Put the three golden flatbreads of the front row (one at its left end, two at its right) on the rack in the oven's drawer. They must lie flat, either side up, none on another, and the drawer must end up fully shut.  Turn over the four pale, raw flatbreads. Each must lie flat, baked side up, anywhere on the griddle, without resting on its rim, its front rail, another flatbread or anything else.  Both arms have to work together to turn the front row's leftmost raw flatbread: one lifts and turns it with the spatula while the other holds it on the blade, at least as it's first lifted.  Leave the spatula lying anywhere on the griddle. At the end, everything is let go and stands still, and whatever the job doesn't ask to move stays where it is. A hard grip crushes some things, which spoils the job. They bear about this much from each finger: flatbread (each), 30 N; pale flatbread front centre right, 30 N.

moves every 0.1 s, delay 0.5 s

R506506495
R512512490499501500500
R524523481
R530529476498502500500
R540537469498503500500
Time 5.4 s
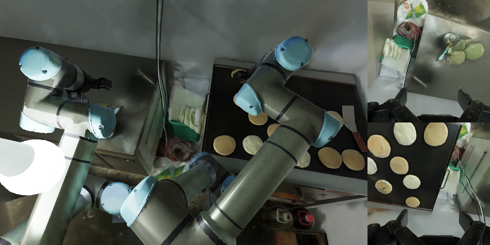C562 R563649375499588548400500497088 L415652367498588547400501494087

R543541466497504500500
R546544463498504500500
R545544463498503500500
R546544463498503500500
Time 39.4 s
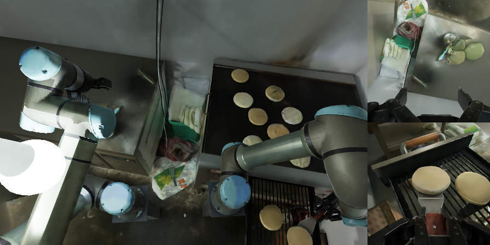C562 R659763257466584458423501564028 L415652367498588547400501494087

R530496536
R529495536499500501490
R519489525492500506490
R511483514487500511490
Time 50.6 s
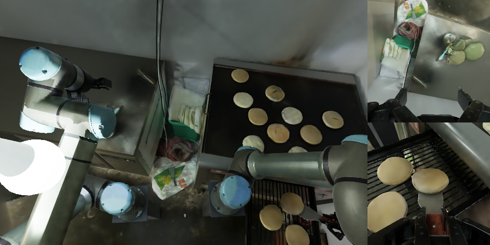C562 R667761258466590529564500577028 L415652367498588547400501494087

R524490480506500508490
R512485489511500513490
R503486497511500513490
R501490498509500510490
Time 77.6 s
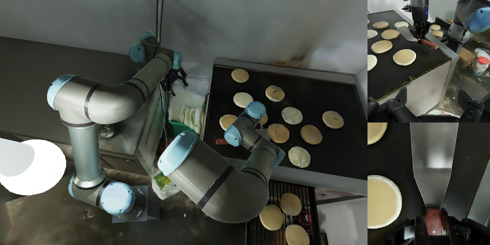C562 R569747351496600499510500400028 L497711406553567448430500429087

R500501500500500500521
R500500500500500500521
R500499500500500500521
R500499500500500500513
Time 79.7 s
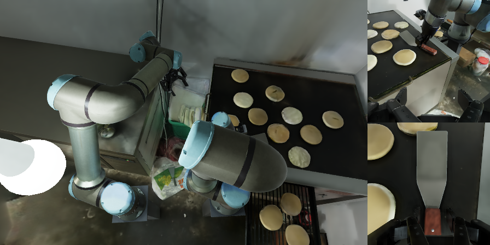C562 R570752350550587505510500401049 L497711406553567448430500429087

R501503500503499479500
R500503500502500484500
R500502500502500488500
R500501500501500494500
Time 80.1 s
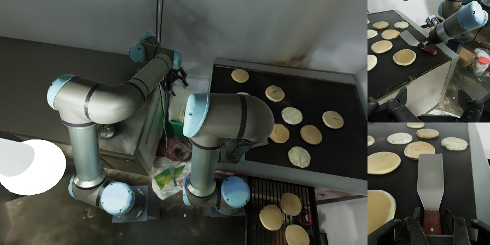C562 R571752350577563508510499401049 L497711406553567448430500429087

hold
hold
hold
hold
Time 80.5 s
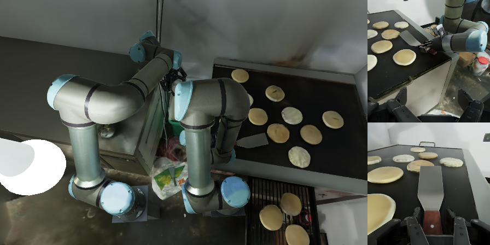C562 R571753350589544509510500401049 L497711406553567448430500429087

R498500499500501497491
R497501498500501495491
R497500499500501496460
R499500500500500499461
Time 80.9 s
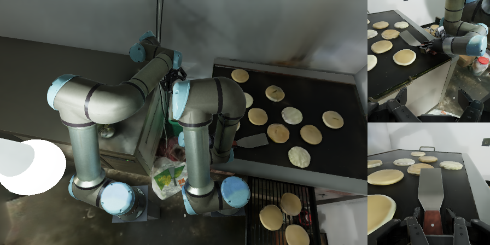C562 R571753350590542510511500401049 L497711406553567448430500429087

R500499501500500500462
R500499501500500500472
R500499500500500500472
R500499500500500500472
R500490500
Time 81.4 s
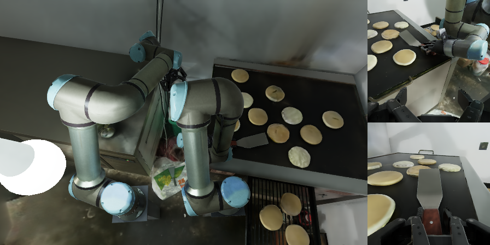C562 R570753350592539508510499400029 L497711406553567448430500429087

R500480500
R507473509500498502490
R514475517500497505490
R523480526499495508490
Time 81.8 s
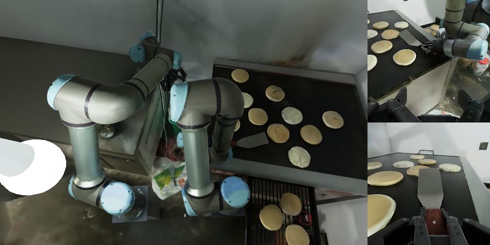C562 R570753350592539509510500400029 L497711406553567448430500429087

R526482530499494509490
R533482537497491512490
R538479541497489515490
R546475542495486519490
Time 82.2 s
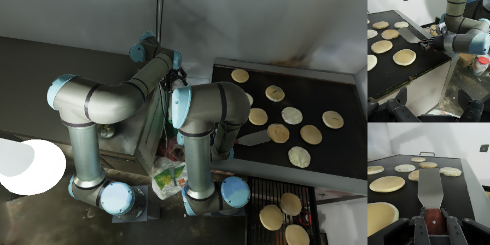C562 R572745353591541511512499401029 L497711406553567448430500429087

R550472539494485522490
R550471526492484522490
R547471515491484522490
R542475496490484520490
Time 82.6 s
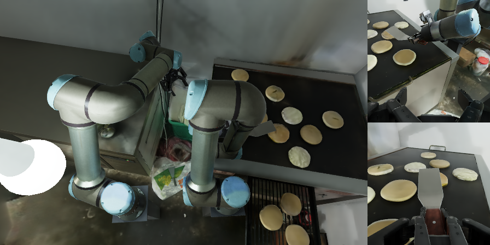C562 R584739365582555518522499402029 L497711406553567448430500429087

R541474486490485520490
R535479473490487517490
R532481469490488515490
R523487472493491510490
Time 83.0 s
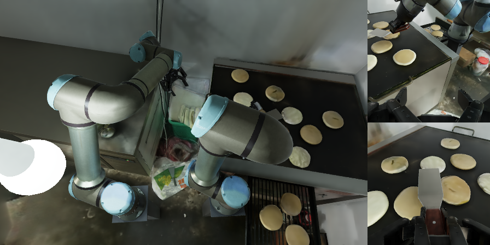C562 R601729375558577526541499409029 L497711406553567448430500429087

R518490477495493507490
R508495488498497503490
R504497495
hold
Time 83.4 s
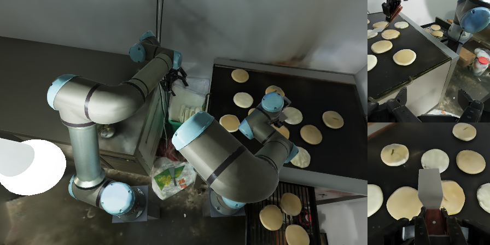C562 R615721368534591523557500418029 L497711406553567448430500429087

hold
hold
R504500504498501504490
R508500507496503507490
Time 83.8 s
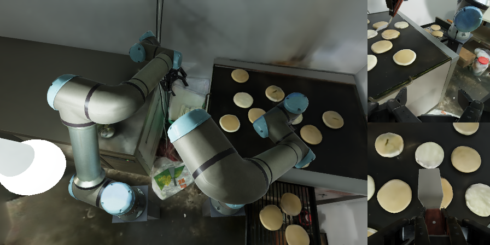C562 R619719362527594521562500421029 L497711406553567448430500429087

R512506510494504511490
R514511511494504512490
R514521511497502507490
R513526511500501501490
R516527513505500493490
R521523517508500490490
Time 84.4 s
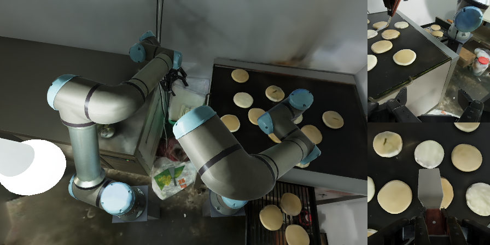C562 R622719364520597516559501419029 L497711406553567448430500429087

R523522519511500487490
R524522520511500487490
R527519522509500490490
R530515524506500492490
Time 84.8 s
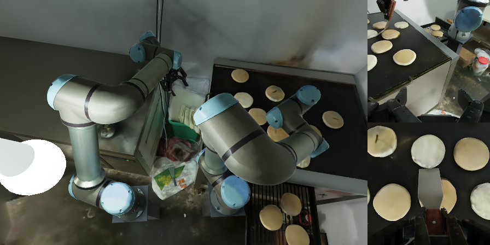C562 R628727368517597515558503418029 L497711406553567448430500429087

R527509533504505495490
R522506541502511497490
R517504553502519498490
R515504559501523499490
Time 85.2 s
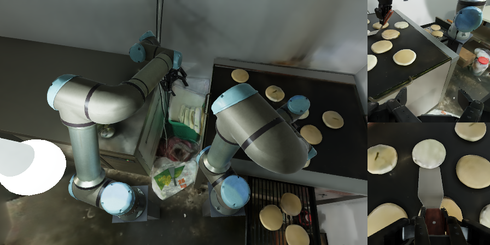C562 R637735376533590528558504419029 L497711406553567448430500429087

R517504562501525499490
R521503561500525499490
R528503558500526498490
R531503556500526499490
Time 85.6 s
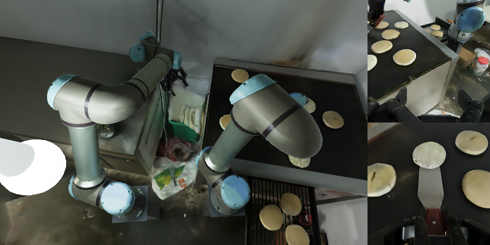C562 R646737390541587527548504412029 L497711406553567448430500429087

R537504546500523499490
R540504539500519499490
R544504524500512498490
R545504514500508498490
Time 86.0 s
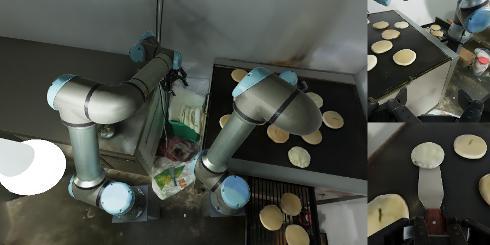C562 R654738413549586512517504402029 L497711406553567448430500429087

R546504502499503499490
R547503499
R547503497499500499490
R547504497
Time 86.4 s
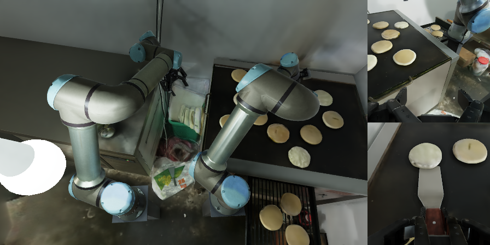C562 R669739428552585500492505400029 L497711406553567448430500429087

R547505497500500498490
R547504497500500498490
R545505497
R544504497500500498490
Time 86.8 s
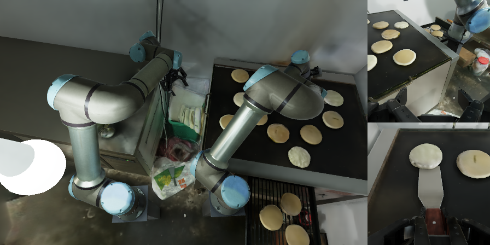C562 R686740429553584498489504401029 L497711406553567448430500429087

R541505497499500498490
R539505497499500497490
R537504497
R536504496500500498490
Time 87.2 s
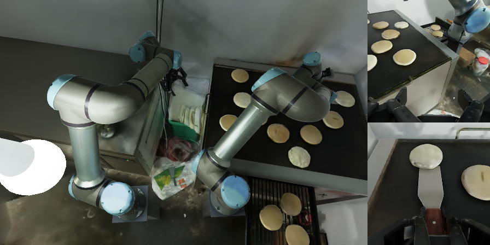C562 R703741428556583498489505401029 L497711406553567448430500429087

R531504497
R527504497500500498490
R512504498500500495490
R500506499499500492490
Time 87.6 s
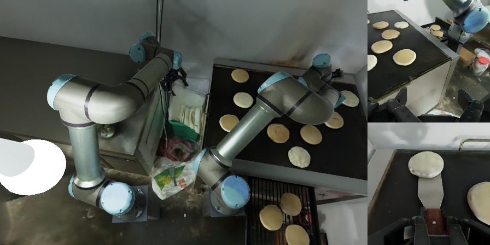C562 R718742427558581497490504401029 L497711406553567448430500429087

R487501500499500489490
R482494502499500487490
R481489500499500490490
R485482501500500493490
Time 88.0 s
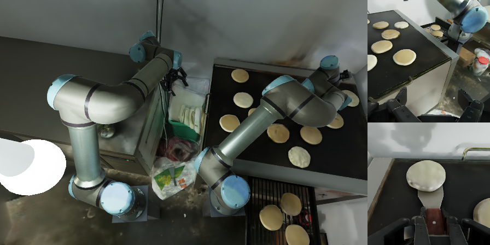C562 R728743426561579498490505401029 L497711406553567448430500429087

R492487500
R496493500
R500498500
R500498500
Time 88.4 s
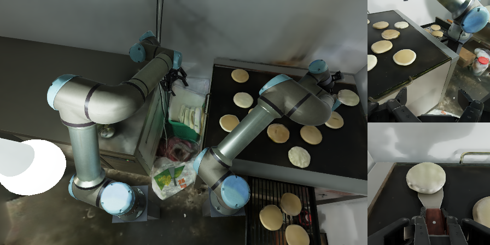C562 R722743426572570497490505401029 L497711406553567448430500429087

R500498500
R500498500
hold
hold
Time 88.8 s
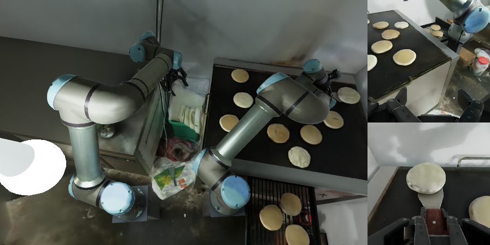C562 R720740426573568497491505401029 L497711406553567448430500429087

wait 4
R492499494500497500490
R485499488500494500490
R472498477500488500490
R466498469500485500490
R454498460500481500490
R450498457500479500490
R446498454500477501490
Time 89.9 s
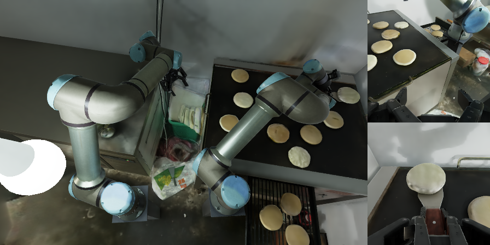C562 R717740425573568499494505400029 L497711406553567448430500429087

R446498454500477501490
R445499454500477500490
R445499454500478500490
R445499454499477500490
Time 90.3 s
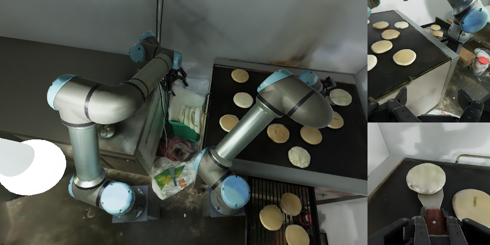C562 R701739412572568516517505402029 L497711406553567448430500429087

R445499454499477501490
R449500457500479500490
R453500460500481500490
R464501470499485501490
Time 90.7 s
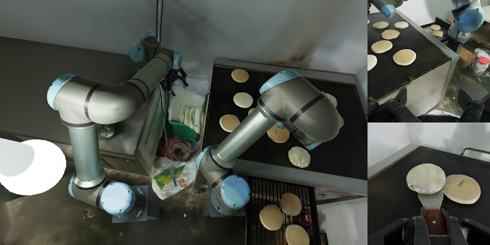C562 R680739395563568536545505411029 L497711406553567448430500429087

R472501477498488502490
R487504489496494504490
R496505496494497505490
R505498505489500509490
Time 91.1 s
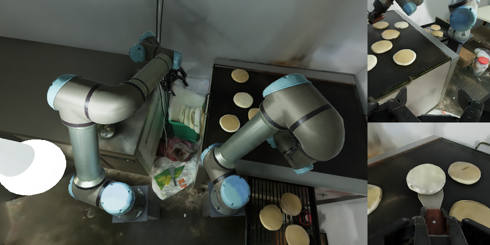C562 R660739379551569551567505426029 L497711406553567448430500429087

R507491509485500512490
R509479512483500514490
R509475512482500515490
R506471508482500515490
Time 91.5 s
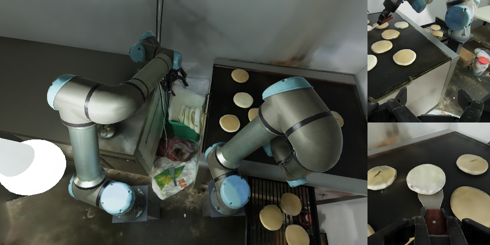C562 R653739374542573553575505434029 L497711406553567448430500429087

R503472504483500514490
R501466501483500514490
R502458502482500515490
R507451509482500514490
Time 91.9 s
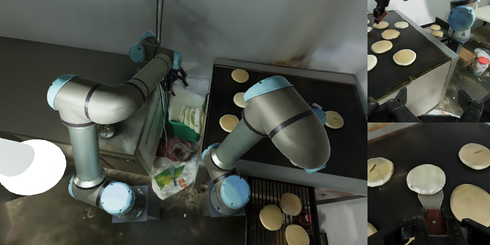C562 R656734377528589537574504433029 L497711406553567448430500429087

R511450514484500513490
R519452524489500509490
R524455530492500507490
R531466539495500504490
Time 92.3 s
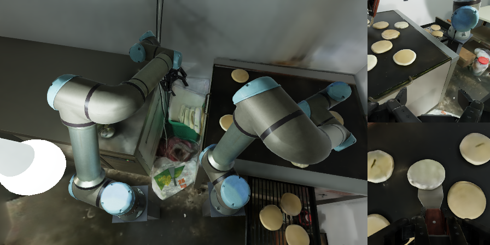C562 R657721378510598515573503432029 L497711406553567448430500429087

R534474543496500503490
R535490544
R534498543
R528505535
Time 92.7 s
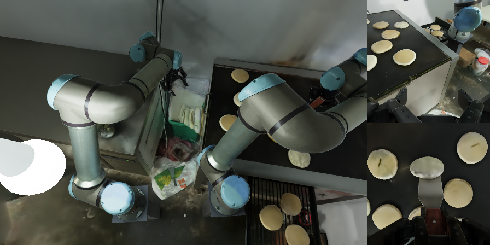C562 R663702386497600499573501432029 L497711406553567448430500429087

R522505528
R511505514
R505504506
R500503500
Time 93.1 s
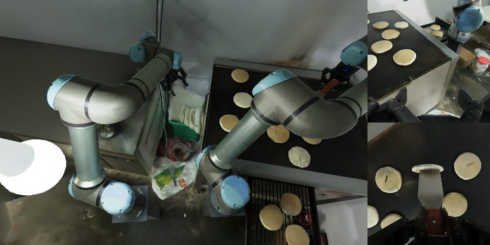C562 R676695401495600496573501432029 L497711406553567448430500429087

R500503500
R500503500
R500503500
R500502500
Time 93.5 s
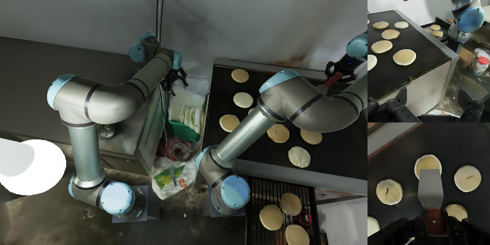C562 R682696408495600496573501432029 L497711406553567448430500429087

hold
hold
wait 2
R498501499501496500490
R496503498502493499490
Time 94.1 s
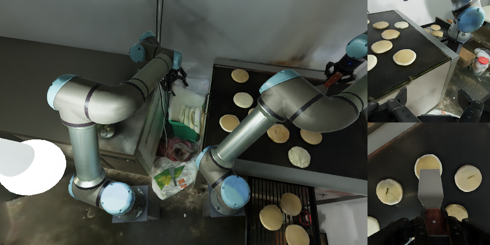C562 R682696408495600496573501432029 L497711406553567448430500429087

R492505496504486498490
R490505496505482497490
R487507495506475497490
R486509494507472497490
R485511494508468497490
R486512495509467498490
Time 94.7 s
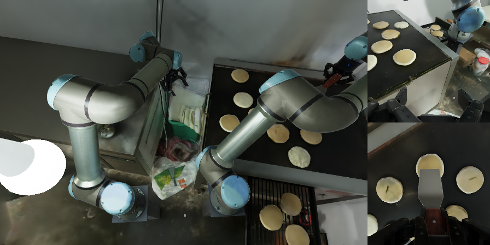C562 R680698408496600498578502438029 L497711406553567448430500429087

R488512497510466499490
R489512498510467500490
R490513501510466501490
R490514503509466501490
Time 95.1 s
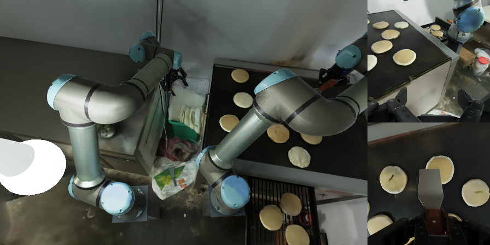C562 R675702406499600505595503469029 L497711406553567448430500429087

R491514506509466502490
R490517507508467504490
R490517510508467506490
R490517512507466506490
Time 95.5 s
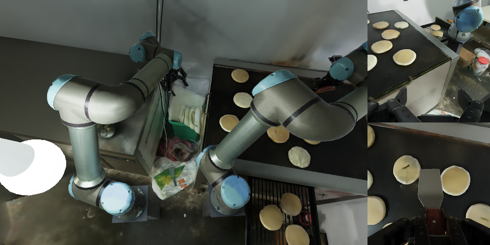C562 R671707406494598516599504512029 L497711406553567448430500429087

R489517515507466506490
R488518516506466507490
R485518520505466508490
R484518521504466508490
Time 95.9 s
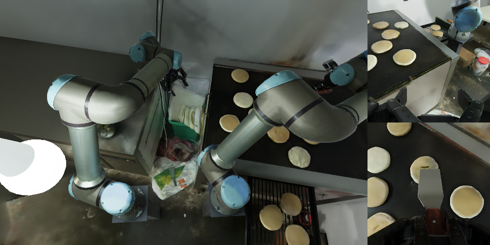C562 R667713408481596522585505553029 L497711406553567448430500429087

R482517522504467508490
R482517521503469508490
R483515519501474507490
R484513517500478506490
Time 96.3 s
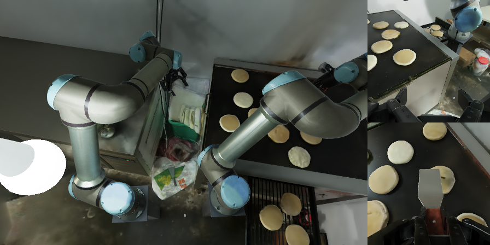C562 R663719414464591518554505584029 L497711406553567448430500429087

R488509512500484504490
R490507510500488503490
R494504505500494502490
R497502502500497501490
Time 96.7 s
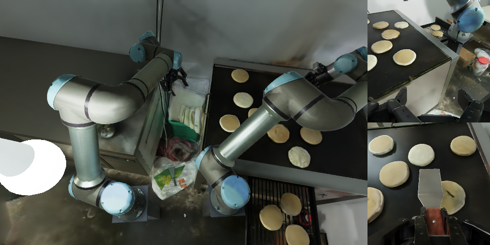C562 R657725422450587504516505599029 L497711406553567448430500429087

hold
hold
hold
R495499501501500496490
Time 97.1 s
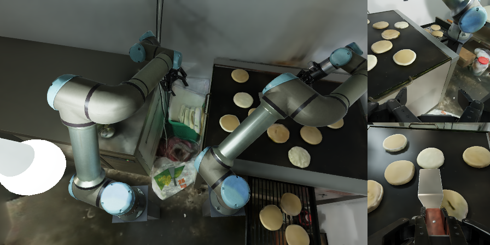C562 R654728426446584495500505600029 L497711406553567448430500429087

R490498501501500492490
R483499502502499487490
R480501502503499484490
R479512501502499488490
R480518500501500494490
